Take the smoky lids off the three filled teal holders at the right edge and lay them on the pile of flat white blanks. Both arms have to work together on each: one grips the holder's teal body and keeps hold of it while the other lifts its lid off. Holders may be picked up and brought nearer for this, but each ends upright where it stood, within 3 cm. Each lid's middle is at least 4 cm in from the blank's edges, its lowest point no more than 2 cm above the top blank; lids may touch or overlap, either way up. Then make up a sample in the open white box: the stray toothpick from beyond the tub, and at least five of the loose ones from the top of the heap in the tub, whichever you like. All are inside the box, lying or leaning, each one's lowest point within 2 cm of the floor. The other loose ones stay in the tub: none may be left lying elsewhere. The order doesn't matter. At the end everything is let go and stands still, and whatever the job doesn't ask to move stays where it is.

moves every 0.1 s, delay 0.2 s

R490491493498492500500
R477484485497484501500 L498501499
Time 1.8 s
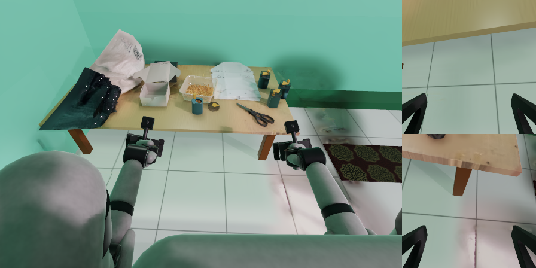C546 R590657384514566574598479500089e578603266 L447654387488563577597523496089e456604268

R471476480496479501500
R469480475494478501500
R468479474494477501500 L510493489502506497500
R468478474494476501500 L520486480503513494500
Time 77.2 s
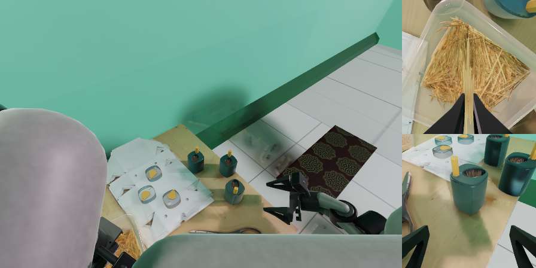C546 R552649324412536531533500594085e610585233 L445641281504600497451499413009e413516246

hold
hold
hold
hold
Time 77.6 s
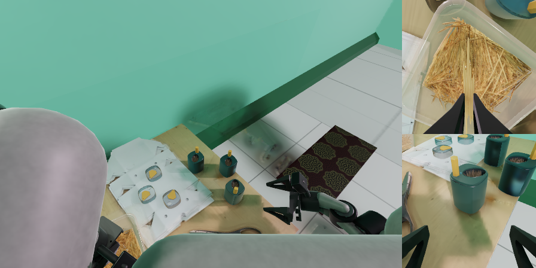C546 R552649324412536531533500594085e610585233 L446641281504600497451500413009e413515246

L487498487500498500500
L474497475500495499500
L458495462500491501500
L452494458500490501500
L452494454499490501500
L451494455499490501500e510486489
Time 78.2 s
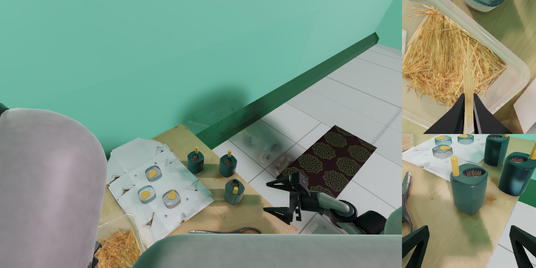C546 R552649324412536531533500594085e610585233 L436640271507600499458501409009e416509243

L454494454499490500500e507491492
L453493459500491501500
L458494464501492501500
L463496462500492500500
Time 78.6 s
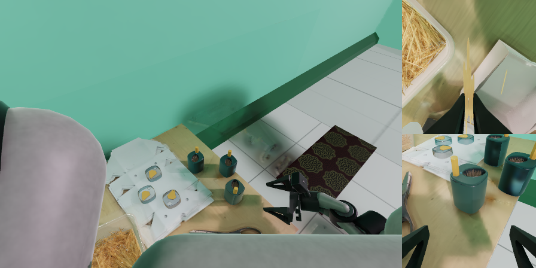C546 R552649324412536531533500594085e610585233 L416638252507600498471500404009e419504239

L475504470499494499500
L483512481499496500500
L495525491
L500533494
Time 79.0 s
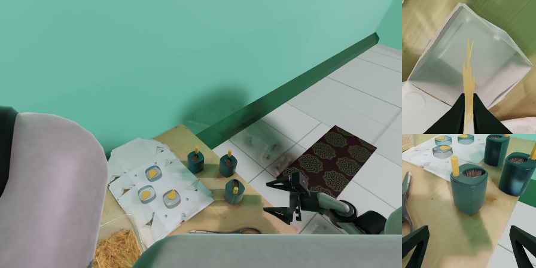C546 R552649324412536531533500594085e610585233 L401637239506600499481500402009e418507241

L499538498
L496539500
L496531501
L495523502
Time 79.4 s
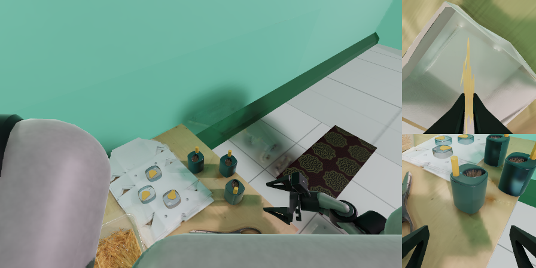C546 R552649324412536531533500594085e610585233 L402650237510599498483500402009e413518246

L493518501501500503500
L492517500501500503500
L494511501501501503500
L494504502500501503500
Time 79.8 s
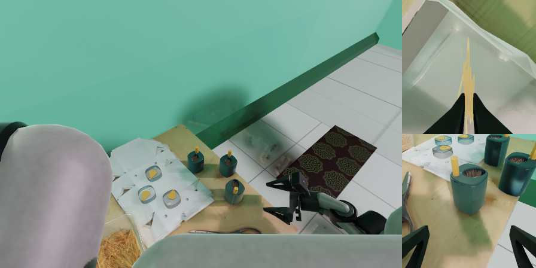C546 R552649324412536531533500594085e610585233 L403659237511599498483500401009e411527249

L493501502500501504519
L492500502501501504519
L492500501501501504512
L492500501501501503500
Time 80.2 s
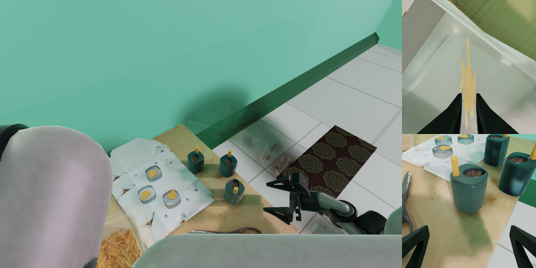C546 R552649324412536531533500594085e610585233 L403661237511599498483500402020e410530249

L495500501
L498500501
hold
L499485499
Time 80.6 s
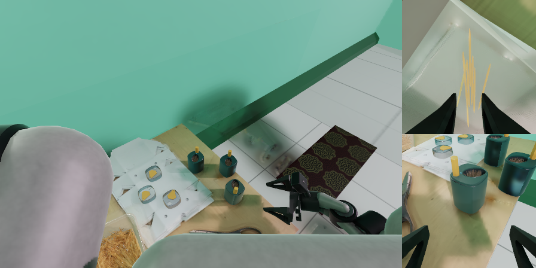C546 R552649324412536531533500594085e610585233 L401661237509600499482500402026e410529249

L499470500
L498453501
L500445500
L504449498
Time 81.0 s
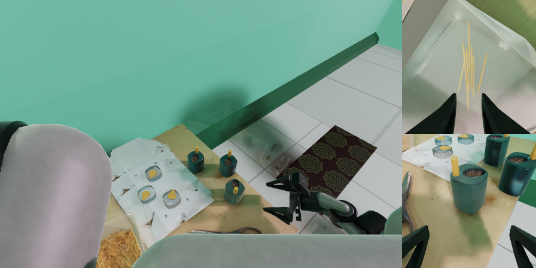C546 R552649324412536531533500594085e610585233 L400653238506600500481501402026e412522247

L504458498
L506477498499499497500
L506492499
L508499499499500497500
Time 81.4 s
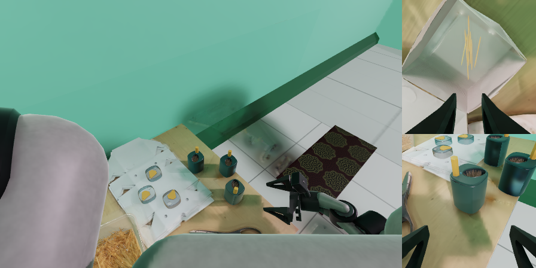C546 R552649324412536531533500594085e610585233 L398636237505600499482500402026e418506241

L509500500499500497500
L509500500499500497500
L507500500500500497500
L506499500
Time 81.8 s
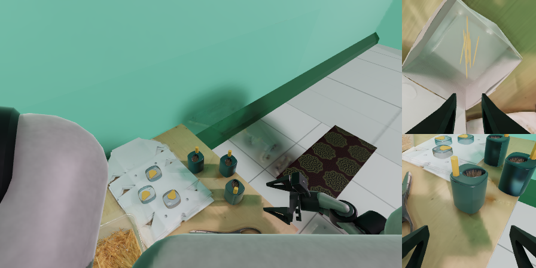C546 R552649324412536531533500594085e610585233 L398635237505600499482500402026e419505240

L503499500
hold
hold
hold
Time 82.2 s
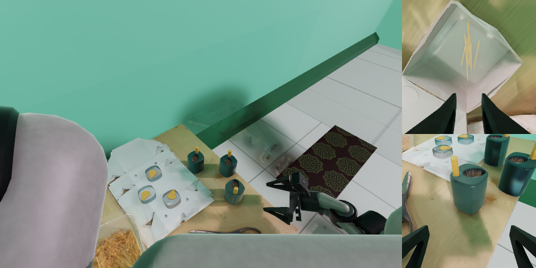C546 R552649324412536531533500594085e610585233 L400635237506600499482500402026e419504240

hold
hold
hold
hold
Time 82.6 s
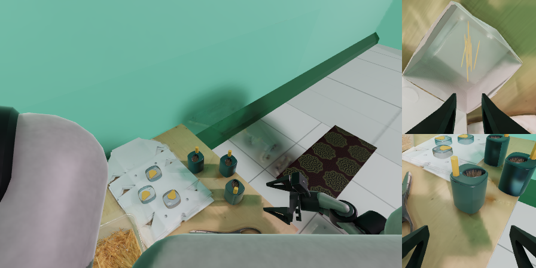C546 R552649324412536531533500594085e610585233 L400635237507600499482500402026e419504240

hold
hold
hold
hold
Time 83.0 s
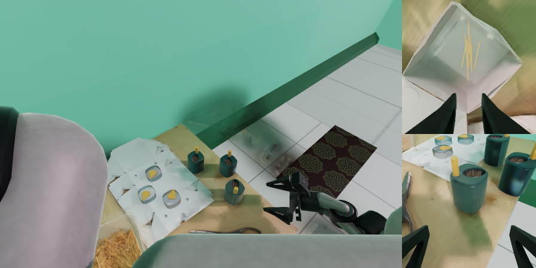C546 R552649324412536531533500594085e610585233 L400635237507600499482500402026e419504240

hold
hold
hold
hold
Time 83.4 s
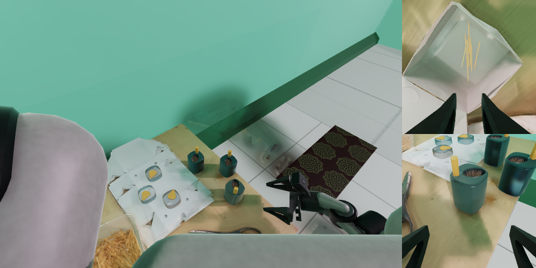C546 R552649324412536531533500594085e610585233 L400635237507600499482500402026e419504240

done
